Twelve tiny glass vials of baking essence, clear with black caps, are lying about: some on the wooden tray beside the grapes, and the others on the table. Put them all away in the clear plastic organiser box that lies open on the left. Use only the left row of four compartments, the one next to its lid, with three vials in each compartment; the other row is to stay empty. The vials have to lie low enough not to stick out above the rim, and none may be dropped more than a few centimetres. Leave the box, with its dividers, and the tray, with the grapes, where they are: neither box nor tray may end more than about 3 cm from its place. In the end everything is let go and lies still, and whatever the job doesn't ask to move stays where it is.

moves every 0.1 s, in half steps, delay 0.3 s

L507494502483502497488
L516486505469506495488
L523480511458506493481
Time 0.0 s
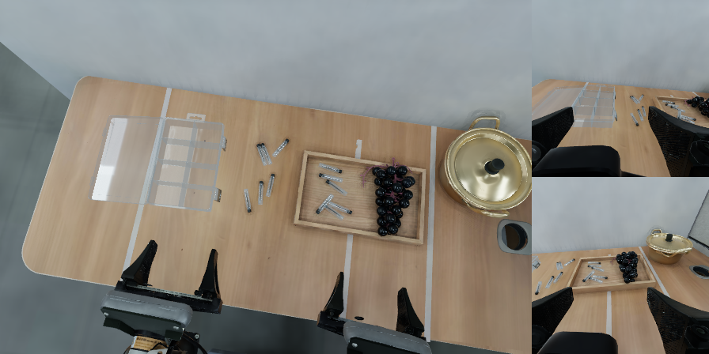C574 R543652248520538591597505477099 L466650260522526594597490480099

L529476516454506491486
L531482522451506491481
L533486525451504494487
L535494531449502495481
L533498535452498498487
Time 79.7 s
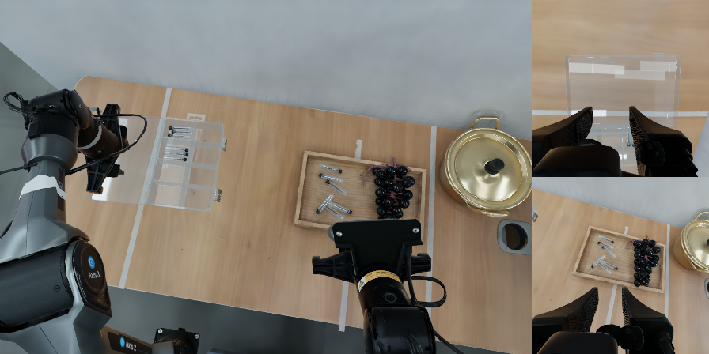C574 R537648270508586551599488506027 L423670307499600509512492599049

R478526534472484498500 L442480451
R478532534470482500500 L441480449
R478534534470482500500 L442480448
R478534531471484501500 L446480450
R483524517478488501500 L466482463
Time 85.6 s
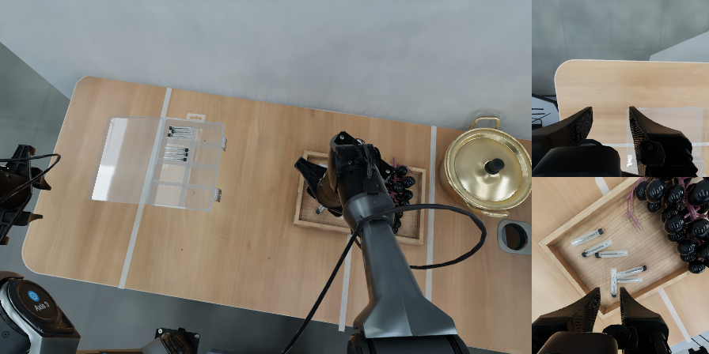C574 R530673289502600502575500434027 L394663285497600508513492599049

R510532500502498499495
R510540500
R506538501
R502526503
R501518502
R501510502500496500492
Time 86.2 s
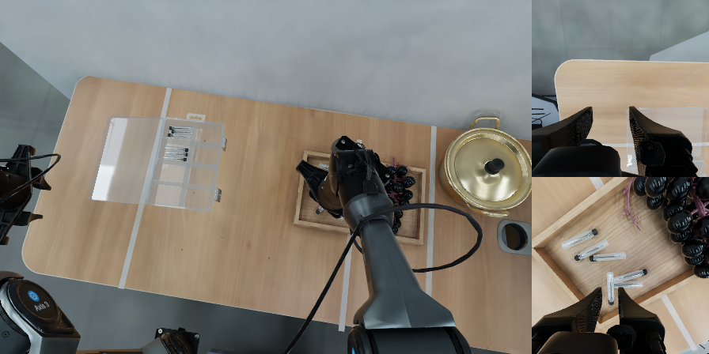C574 R531678289502600502574500433023 L394663285497600508513492599049

R501506502500496500492
R501502502500496500487
R500502500500496500490
hold
hold
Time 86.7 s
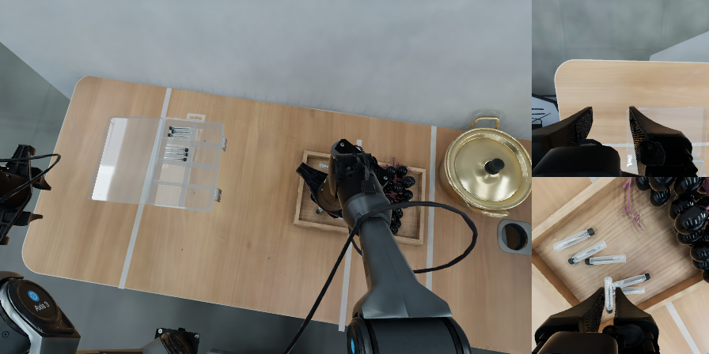C574 R532681289502600502574500433009 L394663285497600508513492599049

hold
hold
R498500501
R498498501
R500486500
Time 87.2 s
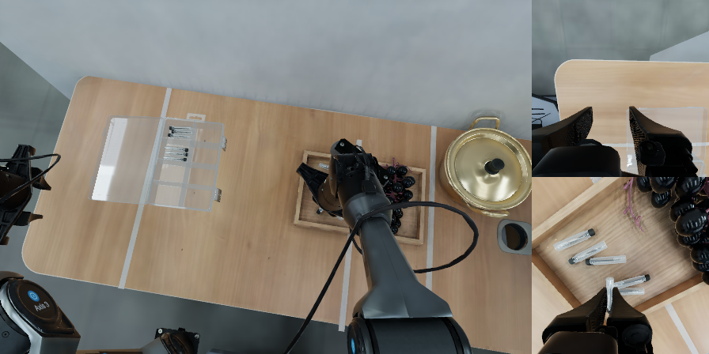C574 R532681289502600502575500434008 L394663285497600508513492599049

R500472500
R498452501
R498434501
R500442503
R498462501
R498478501
R498482501
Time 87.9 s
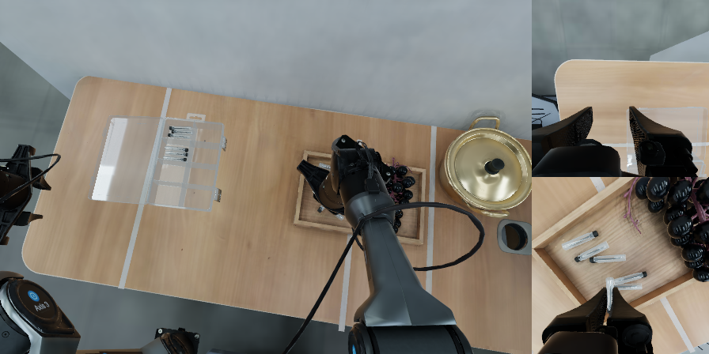C574 R532676289502600502575500434008 L394663285497600508513492599049

R498482501
R498482501
R498486501
R498492501
hold
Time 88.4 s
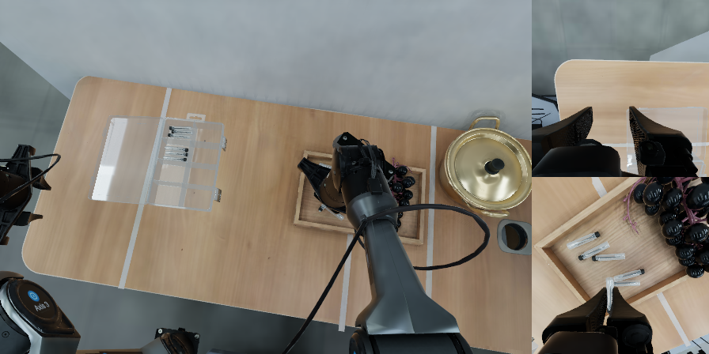C574 R532674289502600502575500434008 L394663285497600508513492599049

hold
hold
R478496501502488499500
R457494502502476499500
R439492505503462498500
R434492504504452499500
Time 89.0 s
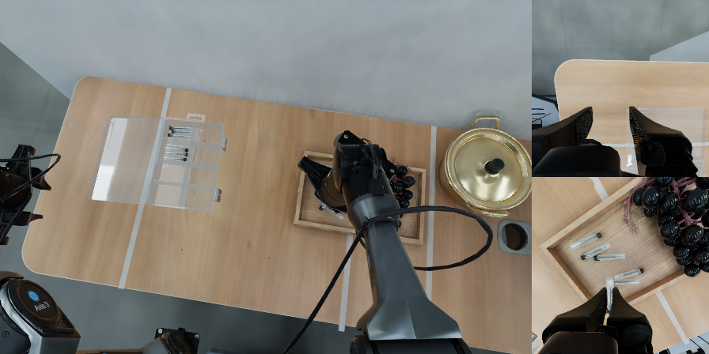C574 R532673289502600503576501435008 L394663285497600508513492599049

R434492504504448499500
R434492504503446498500
R432492505503448498500
R432494502503448498500
R434498501503446498500
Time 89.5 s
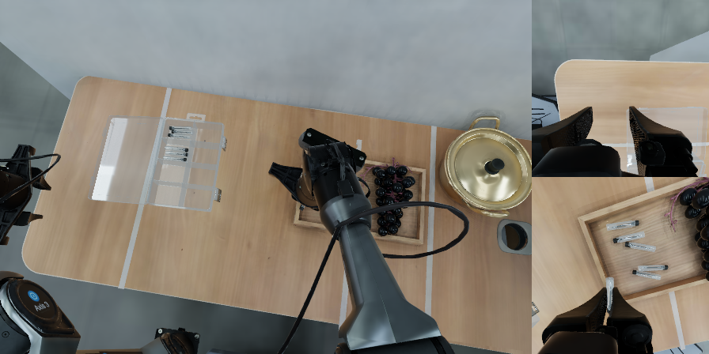C574 R519671291501600505590502457008 L394663285497600508513492599049

R435500503502446496500
R435502503502446496500
R435502503502446496500
R435502503502446496500
R435502503502448496500
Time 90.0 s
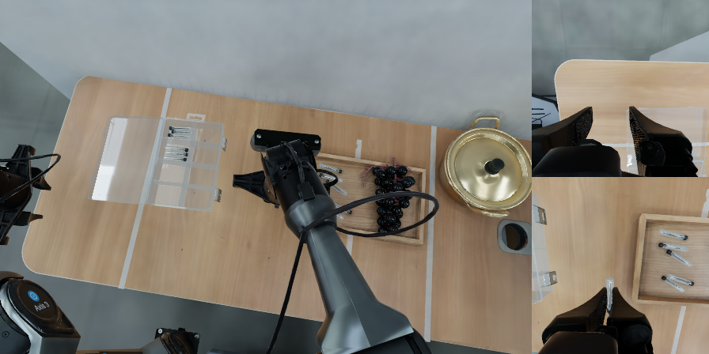C574 R503668293498600509600502493008 L394663285497600508513492599049

R435502503505448496500
R434504501505448496500
R432506502504446495500
R434508504504446495500
R435510503504446495500
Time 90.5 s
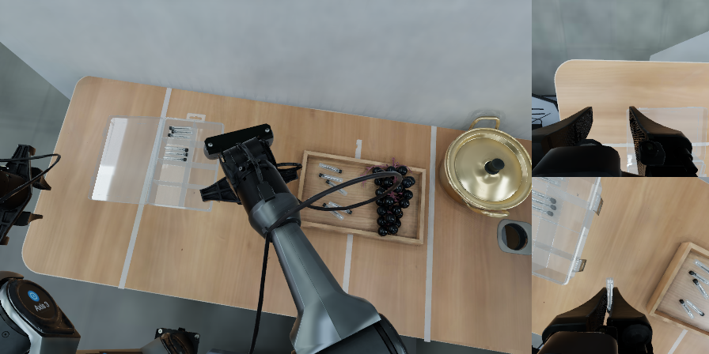C574 R488666293496599511596501529008 L394663285497600508513492599049

R435510503504446495500
R435510503505446496500
R435510503506446495500
R434510504506448495500
R434510504506448495500
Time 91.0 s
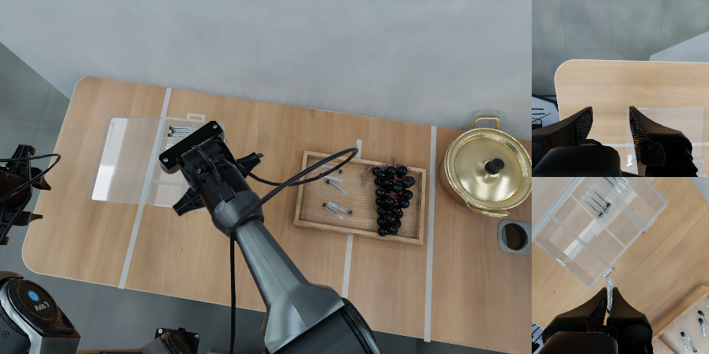C574 R471666294493599512577498564008 L394663285497600508513492599049

R434512504505448494500
R435512503505446494500
R440512502505450494500
R447512502506456495500
R457512502505464496500
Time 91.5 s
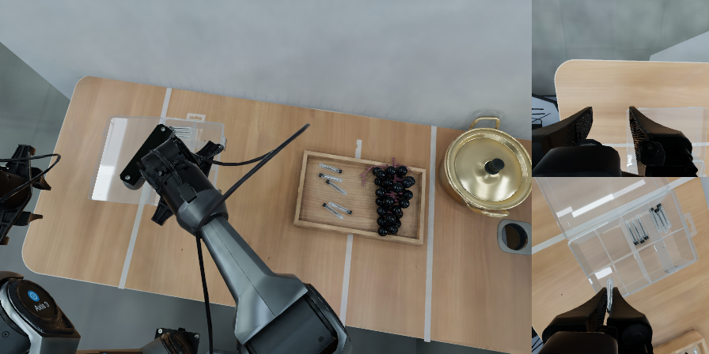C574 R457667294490599513552494585008 L394663285497600508513492599049

R474510502503476498500
R480512503502480496500
R481512501502482496500
R478514501502482496500
R480514500502484496500
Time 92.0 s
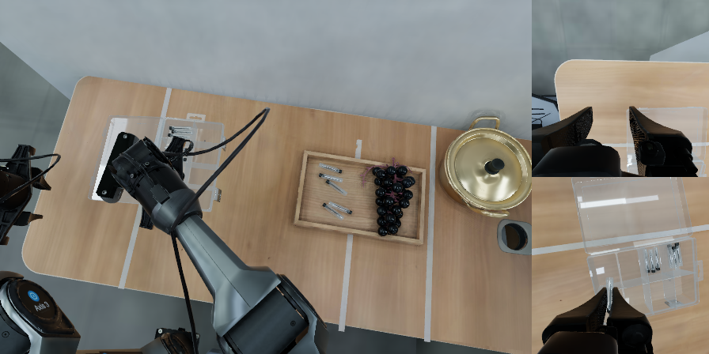C574 R447668293488598513529491595008 L394663285497600508513492599049

R480512500502484499500
R481512501502484499500
R483512500503486498500
R488512501500490497500
R493510500500494497500
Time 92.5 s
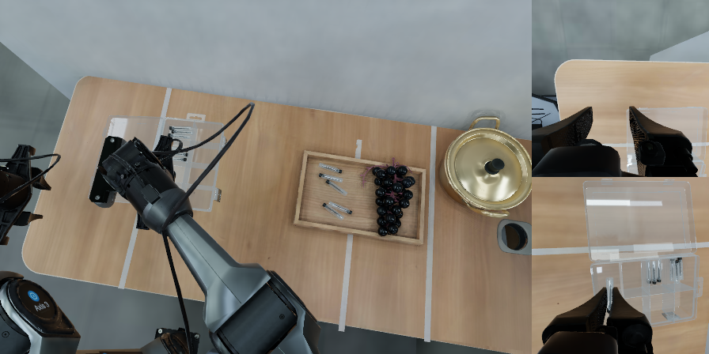C574 R443669293487598513518489598008 L394663285497600508513492599049

R497510500
R500508500
R498508501
R497508500
R500508500
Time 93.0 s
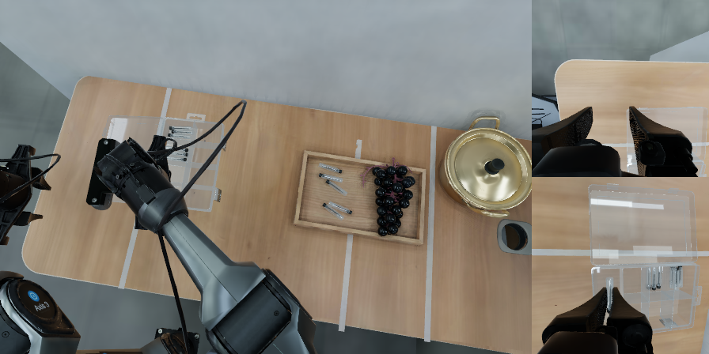C574 R442669293487598513514489598008 L394663285497600508513492599049

R500504500
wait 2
R498512501
R494522499499496498500
R494534499498496497500
R496540501496498495500
R497536502496500495500
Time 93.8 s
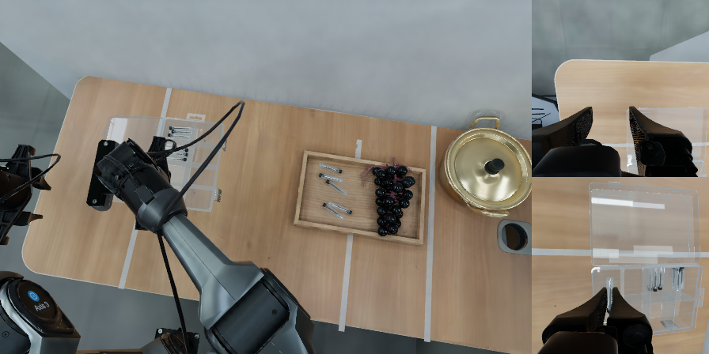C574 R441671293488598513513489599008 L394663285497600508513492599049

R498524504
R498516504499500498500
R496512505
R496514505500502500500
R497516502497502500500
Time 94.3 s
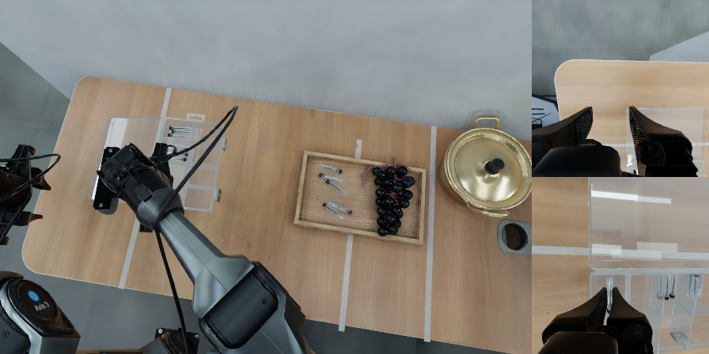C574 R441678292491599509511492599008 L394663285497600508513492599049

R497510502
R498508504
R498506504
R497504502500500500506
R497502502500500500506
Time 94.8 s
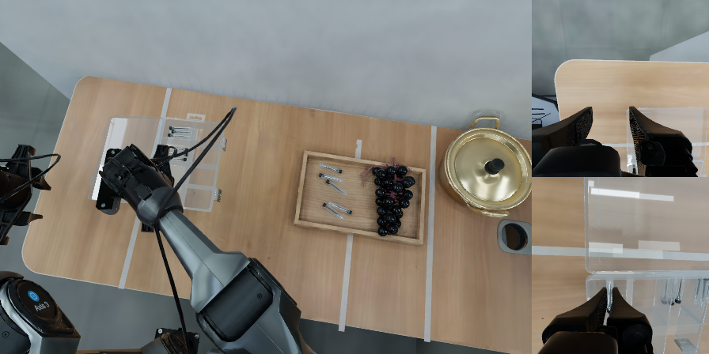C574 R441682292493599508511493599008 L394663285497600508513492599049

R498498504501500502505
R498496501
hold
hold
hold
